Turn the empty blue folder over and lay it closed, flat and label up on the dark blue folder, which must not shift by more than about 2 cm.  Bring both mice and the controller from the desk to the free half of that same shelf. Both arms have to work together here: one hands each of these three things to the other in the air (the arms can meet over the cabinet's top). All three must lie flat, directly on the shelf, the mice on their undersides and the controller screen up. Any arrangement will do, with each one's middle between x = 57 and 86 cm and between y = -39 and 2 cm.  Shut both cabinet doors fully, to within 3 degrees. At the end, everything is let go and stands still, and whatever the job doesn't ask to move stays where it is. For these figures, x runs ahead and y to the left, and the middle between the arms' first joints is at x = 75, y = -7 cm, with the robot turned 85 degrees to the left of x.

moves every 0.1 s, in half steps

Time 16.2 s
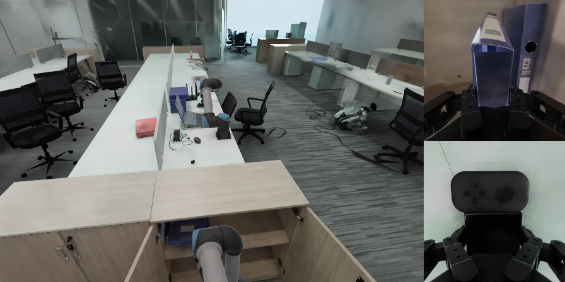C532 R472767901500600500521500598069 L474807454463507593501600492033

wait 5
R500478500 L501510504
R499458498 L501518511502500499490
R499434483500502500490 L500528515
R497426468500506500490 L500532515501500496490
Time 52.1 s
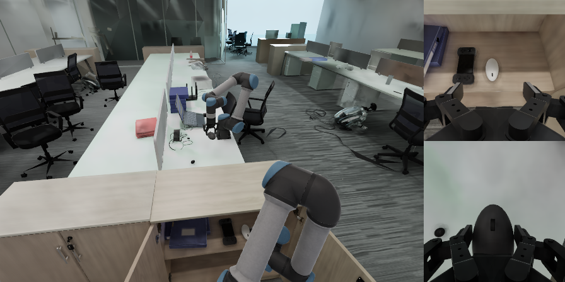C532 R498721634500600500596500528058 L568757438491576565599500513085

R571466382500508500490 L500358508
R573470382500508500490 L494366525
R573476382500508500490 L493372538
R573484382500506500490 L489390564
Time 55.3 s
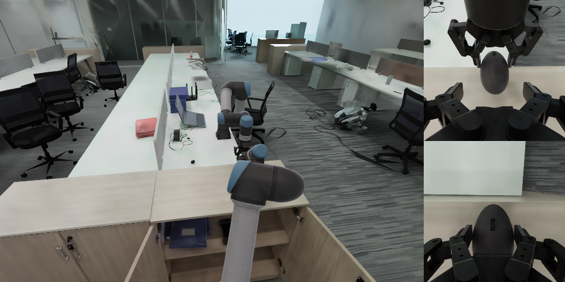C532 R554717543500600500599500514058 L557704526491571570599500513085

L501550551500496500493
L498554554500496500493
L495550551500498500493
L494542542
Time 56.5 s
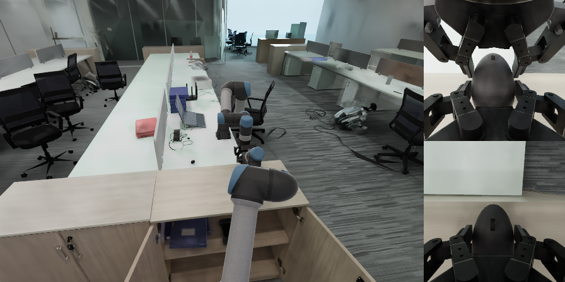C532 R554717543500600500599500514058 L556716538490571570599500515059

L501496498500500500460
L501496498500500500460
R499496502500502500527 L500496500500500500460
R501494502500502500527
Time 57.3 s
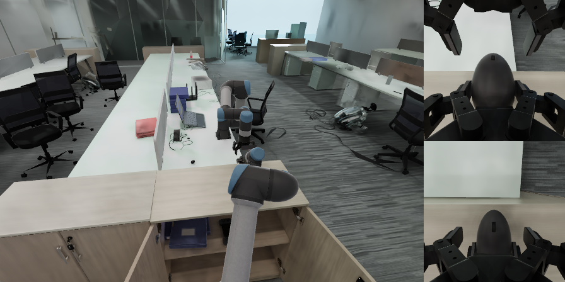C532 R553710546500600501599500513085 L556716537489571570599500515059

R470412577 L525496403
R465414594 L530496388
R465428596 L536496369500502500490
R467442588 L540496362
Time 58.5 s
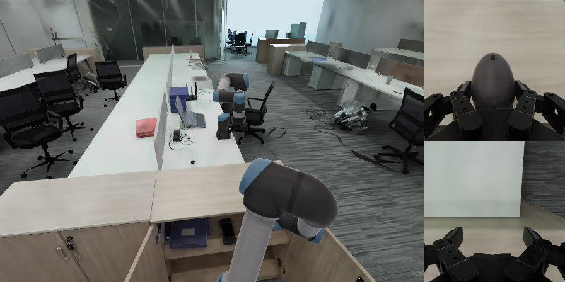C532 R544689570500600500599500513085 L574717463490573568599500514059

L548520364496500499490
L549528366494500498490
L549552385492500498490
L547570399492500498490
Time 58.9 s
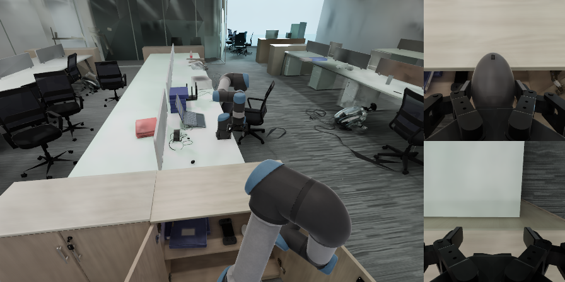C532 R544689570500600500599500513085 L583722438491575565599500514059

L542600429
L537616446496502499490
L529634482
L523640499
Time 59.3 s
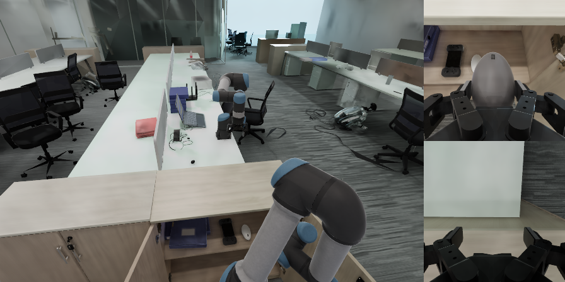C532 R544689570500600500599500513085 L590745428492577563599499513059

L516640530
L511634547502500501490
L506628571
L502624582504500501490
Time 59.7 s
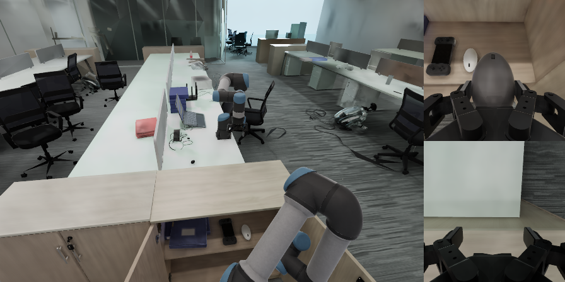C532 R544689570500600500599500513085 L592770437492577564599500513059

L499620592506500502490
L499620594506500502490
L498620596506500502490
L498620596506500502490
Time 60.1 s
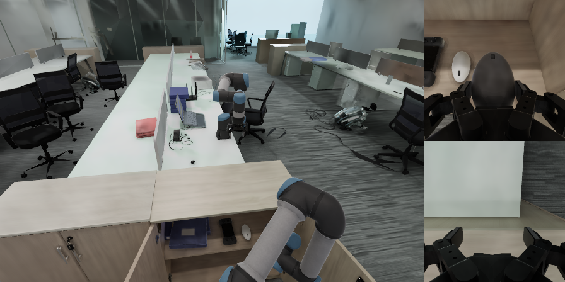C532 R544689570500600500599500513085 L593789453491575566599500513059

L495616593
L495612593504500499490
L492604588
L491600585
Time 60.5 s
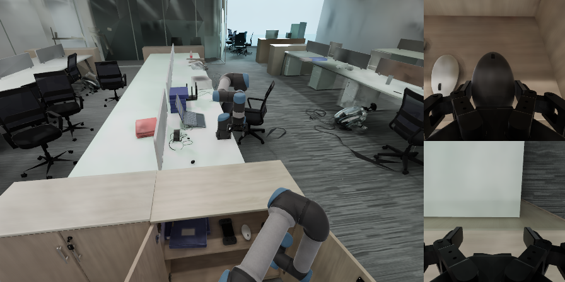C532 R544689570500600500599500513085 L592809470491572569599499513059

L489580570
L488568559
L491544537
L492534525
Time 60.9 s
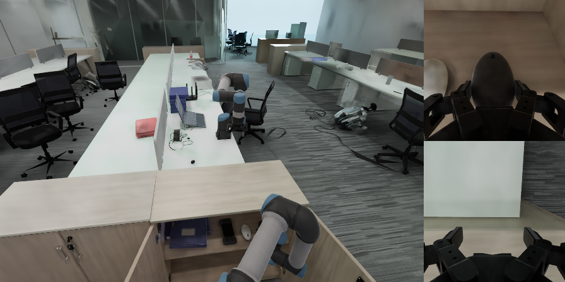C532 R544689570500600500599500513085 L591821482491572569599499513059

L495516509
L495512503
L497506497
L497506497
L497504497
L499504498
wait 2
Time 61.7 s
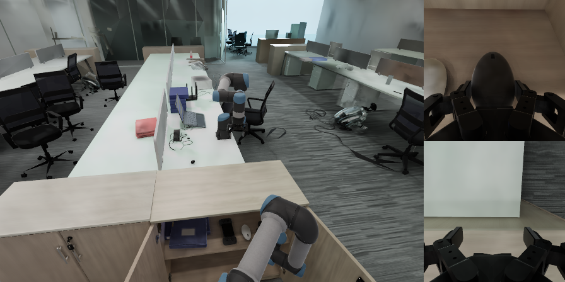C532 R544689570500600500599500513085 L590823483491572568599499513059

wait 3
L500510500
L500518500
L500526500
L500530500
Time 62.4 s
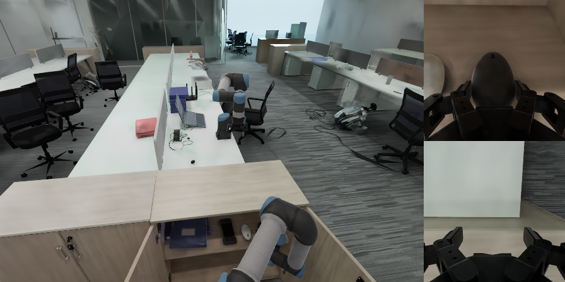C532 R544689570500600500599500513085 L590825483491573568599500513059

L500528500
L500524500
L499514502
L501508502
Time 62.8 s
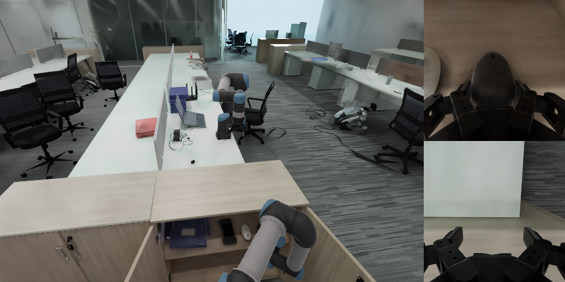C532 R544689570500600500599500513085 L590830483491573568599500513059

hold
hold
L501498498502500501521
L501496496502500501521
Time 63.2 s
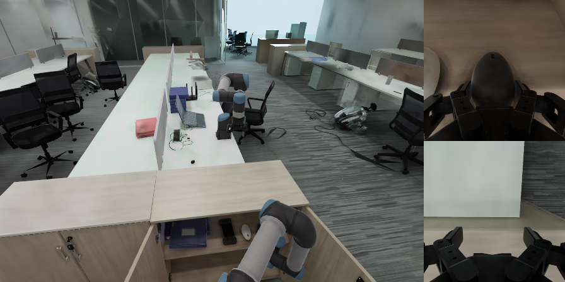C532 R544689570500600500599500513085 L590830483491572569599499513062

L502494494502500501521
L502494494500500500515
L505480483
L508464473
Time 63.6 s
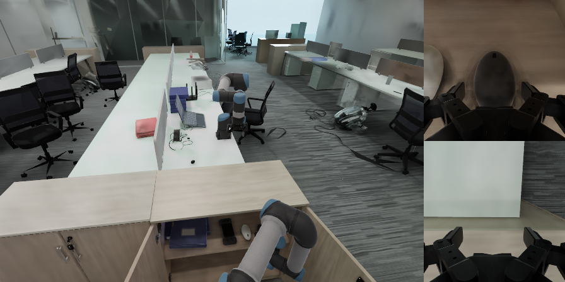C532 R544689570500600500599500513085 L590829480491572569599500513080

L510442455
L511430445
L512414433500500500500
L511406428
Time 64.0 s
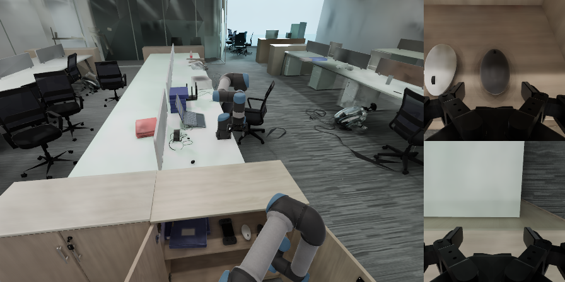C532 R544689570500600500599500513085 L591819471491572568599500513080

L511398422498500499500
L510394419496500499500
L509404428
L507416437
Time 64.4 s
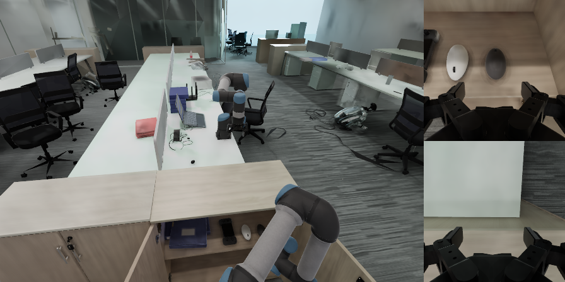C532 R544689570500600500599500513085 L592800454490574566599501513080

L505442456
L505456470
L505478489
L505488497
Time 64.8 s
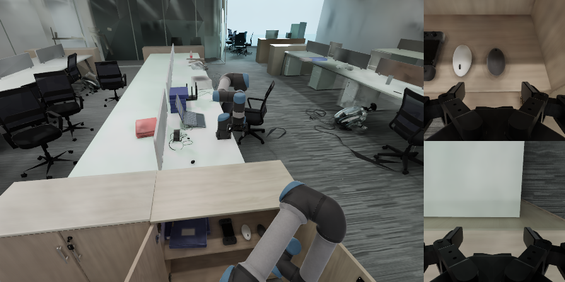C532 R544689570500600500599500513085 L592793449491574567599501513080

L503494503
L504494501
L504496501
L502498501
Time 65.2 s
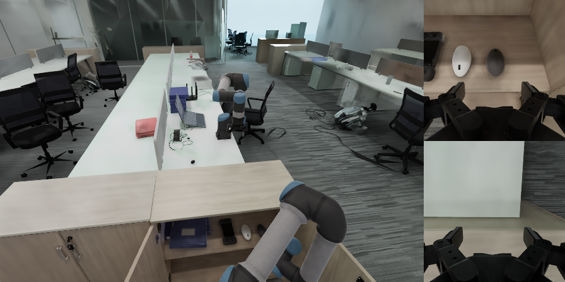C532 R544689570500600500599500513085 L592793449491574567599500513080

hold
hold
hold
L507472490496500499460
L515444479494500498460
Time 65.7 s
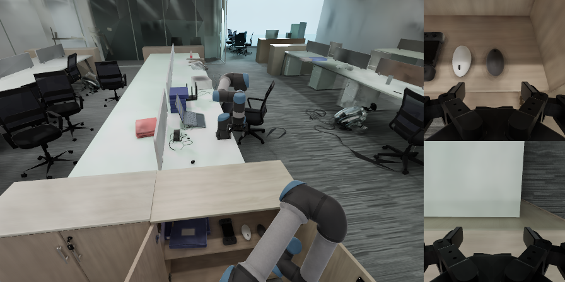C532 R544689570500600500599500513085 L593790448491575566599500513072

L526408464490500499460
L530392455490500499460
L537376448488500498460
L539372447486500498460
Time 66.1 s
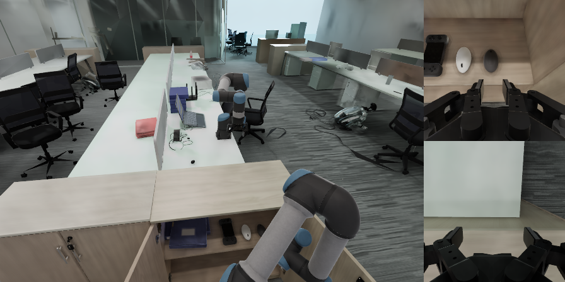C532 R544689570500600500599500513085 L598770440491579561599500514020

L549370448484500497472
L553370449486500498488
L561372452486500498500
L563374452484500497500
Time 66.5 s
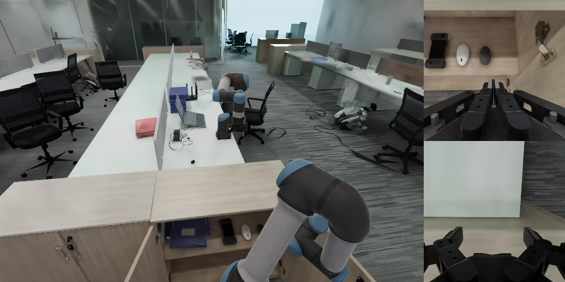C532 R544689570500600500599500513085 L608746431492585553599501514001

L571384451484500497500
L575392447487500496499
L586416436490500497499
L594436430492500498499
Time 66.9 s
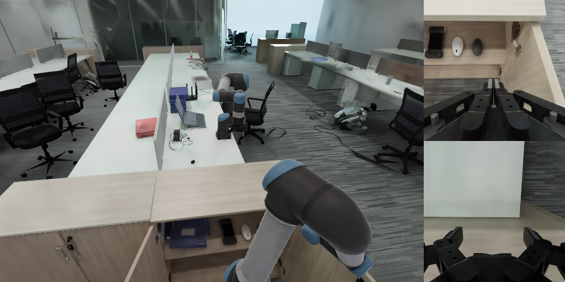C532 R544689570500600500599500513085 L622728421494589546599500514001

L609464418494500500499
L613478411
L617490410496500499499
L618492415
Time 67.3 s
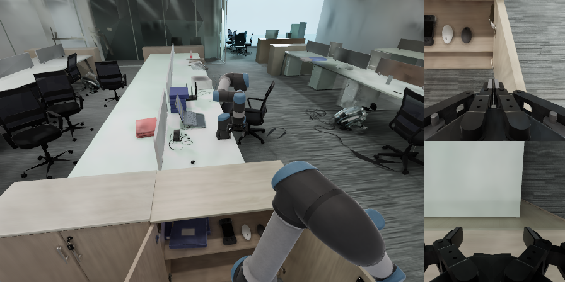C532 R544689570500600500599500513085 L643724405494590543599500514001

L623500439496500499499
L625508459
L614530491
L599548505
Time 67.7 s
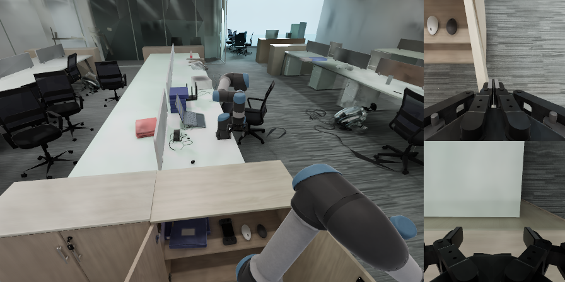C532 R544689570500600500599500513085 L663724399495590542599499514001

L561570512
L533576508
L498570499
L481556492
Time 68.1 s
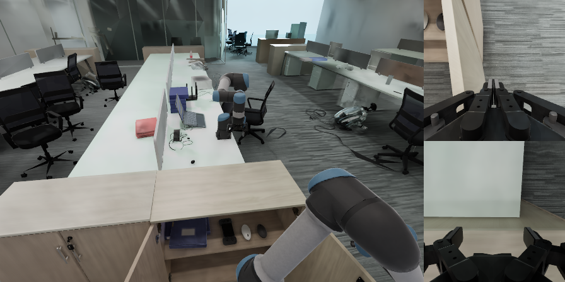C532 R544689570500600500599500513085 L670738400495590542599499514001

L468534488
L468522488
L466510488
L464504487
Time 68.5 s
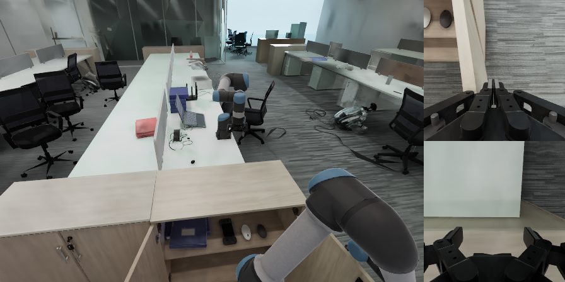C532 R544689570500600500599500513085 L664741398494590542599500514001

L457502485
L451502483
L439502481
L429502480
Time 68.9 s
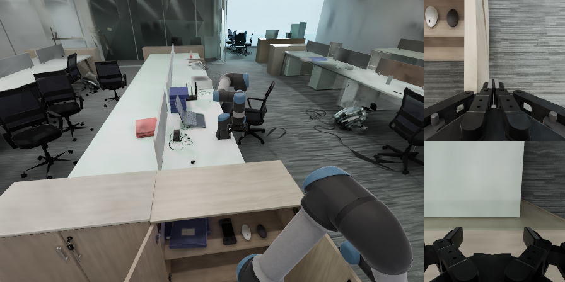C532 R544689570500600500599500513085 L656741396494590542599500514001

L412502481
L400502484
L385502492
L377502500
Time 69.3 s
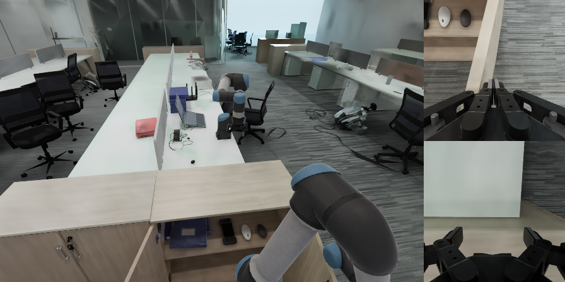C532 R544689570500600500599500513085 L636741393495590542599500514001

L367502512
L364500521
L366500536
L369502546
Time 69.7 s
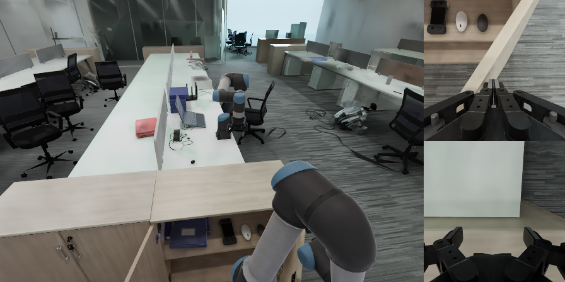C532 R544689570500600500599500513085 L612741398495590542599500514001

L375502560
L379502568
L388502579
L393504583
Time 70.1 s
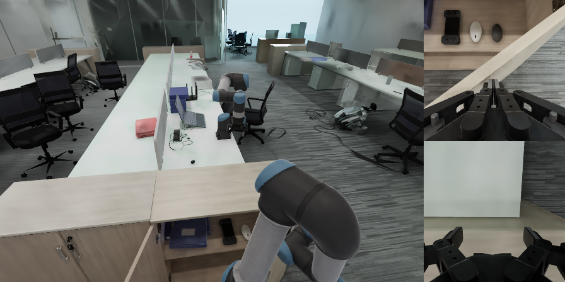C532 R544689570500600500599500513085 L593741409495590542599499514001

L409504585
L421504582
L439504578
L446504574
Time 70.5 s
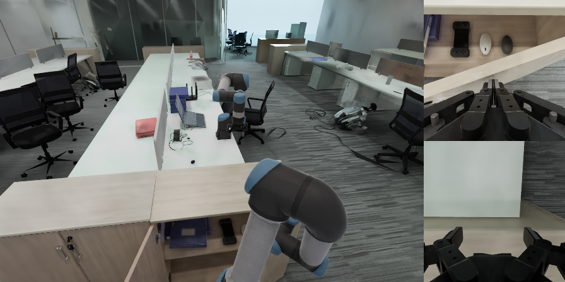C532 R544689570500600500599500513085 L577741426494590542599500514001

L461502566
L467502561
L474504551
L477504547
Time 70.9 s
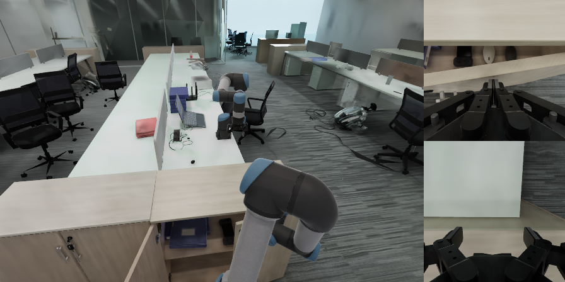C532 R544689570500600500599500513085 L572741436495590543599500514001

L485504537
L486504533
L489506522
L492506514
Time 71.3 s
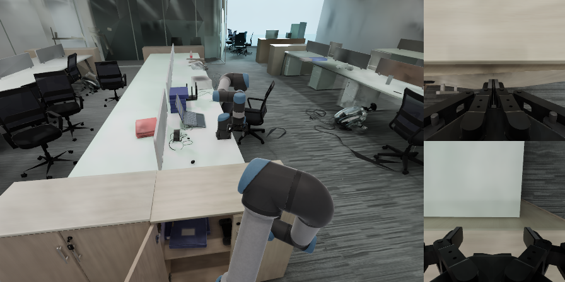C532 R544689570500600500599500513085 L569741443494590543599500514001

L496504505
L498504501
L498504499
L498504499
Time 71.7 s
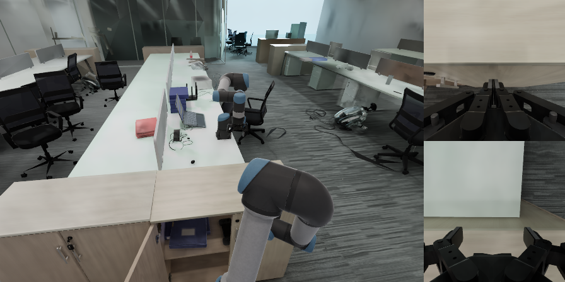C532 R544689570500600500599500513085 L569741443494590543599500514001

L498504499
hold
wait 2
L483488480
L466474460
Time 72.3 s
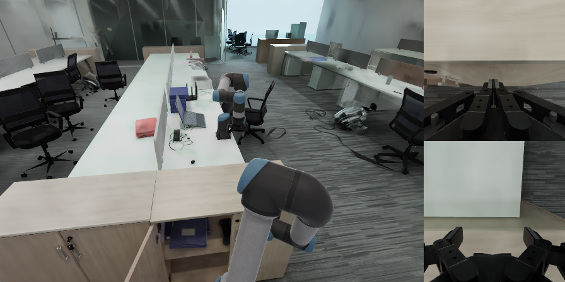C532 R544689570500600500599500513085 L567740441494591542599500514001

L437458439
L420454432
L396456429
L384462433
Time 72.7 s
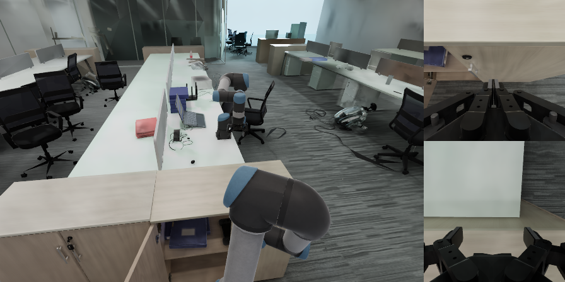C532 R544689570500600500599500513085 L552733429494591542599500514001

L372472440
L368476447
L363480448
L363478448
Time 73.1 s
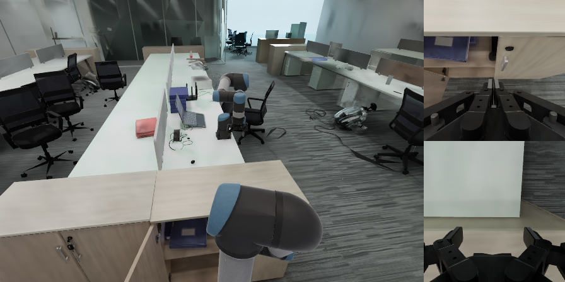C532 R544689570500600500599500513085 L527729419494591542599500514001

L363478448
L363478448
L363480448
L365480449
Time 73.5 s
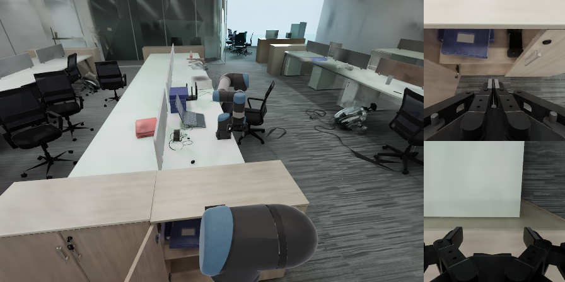C532 R544689570500600500599500513085 L502725409494591542599500514001

L365478450
L365478450
L363480448
L366482447
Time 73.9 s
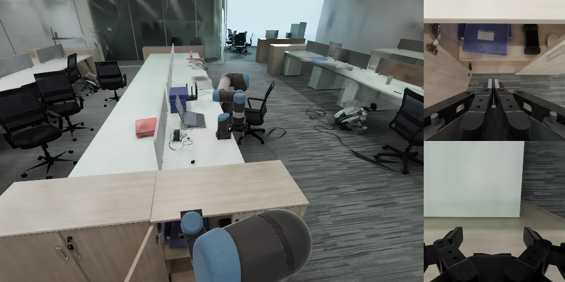C532 R544689570500600500599500513085 L477722400494591542599500514001

L367488441
L369492435
L374500426
L378502421
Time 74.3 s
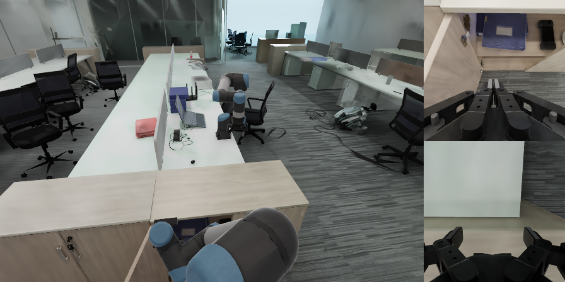C532 R544689570500600500599500513085 L455720389494591542599500514001

L379506417
L379506417
L380508420
L380510422
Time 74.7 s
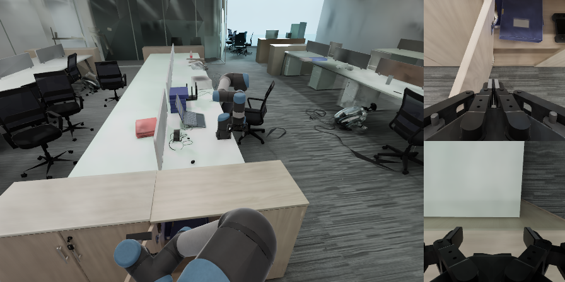C532 R544689570500600500599500513085 L433722374494591542599500514001

L377512437
L373516451
L382530477
L392544492
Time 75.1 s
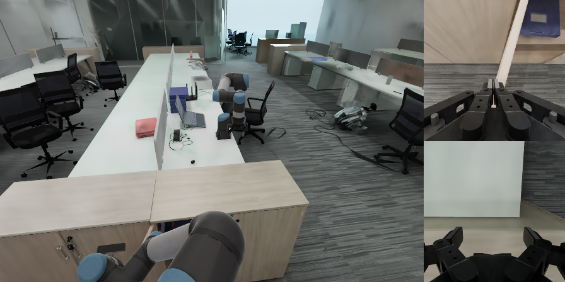C532 R544689570500600500599500513085 L408726365494591542599500514001

L428562503
L455570503
L496568501
L513558498
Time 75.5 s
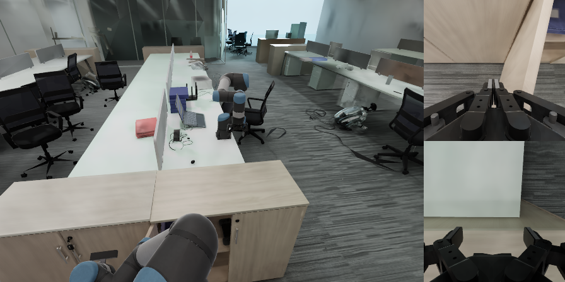C532 R544689570500600500599500513085 L401738365494591542599500514001

L531538495
L533522495
L537508496
L537500496
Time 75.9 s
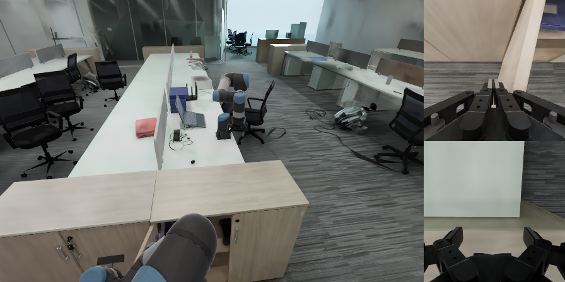C532 R544689570500600500599500513085 L406742364494590542599500514001

L543498496
L547498496
L558498495
L568498496
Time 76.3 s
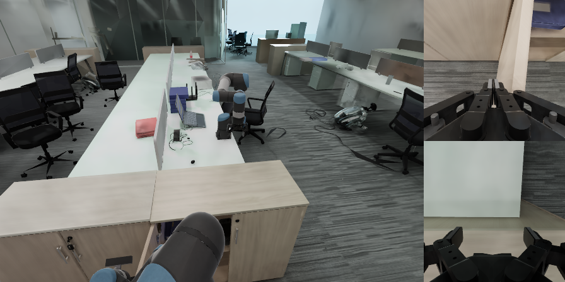C532 R544689570500600500599500513085 L416742362495590542599500514001

L584498498
L596498502
L610498510
L616498517
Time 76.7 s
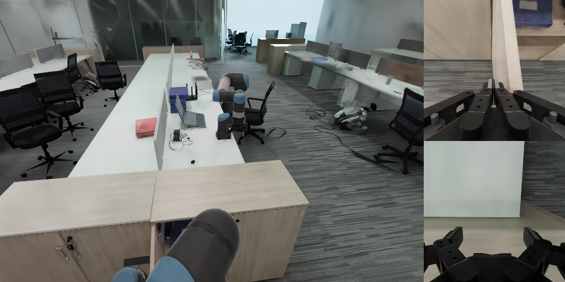C532 R544689570500600500599500513085 L433742363494591542599500514001

L625498530
L626498538
L626498553
L622496560
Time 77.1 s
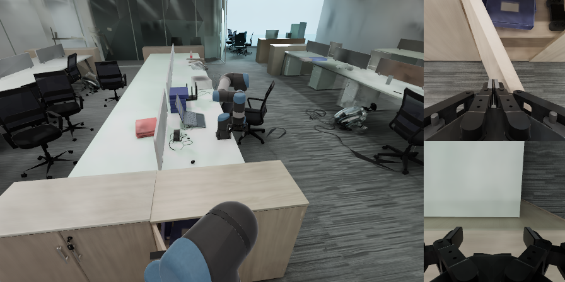C532 R544689570500600500599500513085 L456742370494591542599500514001

L616496573
L611498582
L601498593
L595498600
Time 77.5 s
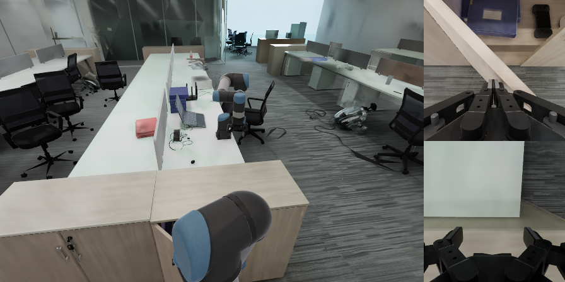C532 R544689570500600500599500513085 L476742386494591542599500514001

L583498607
L576498609
L560498604
L549500599
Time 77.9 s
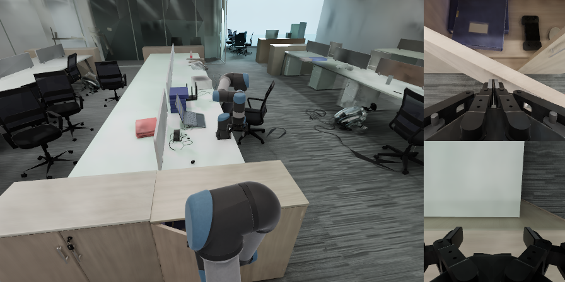C532 R544689570500600500599500513085 L488741405494591542599500514001

L536500588
L527500582
L520500571
L516502565
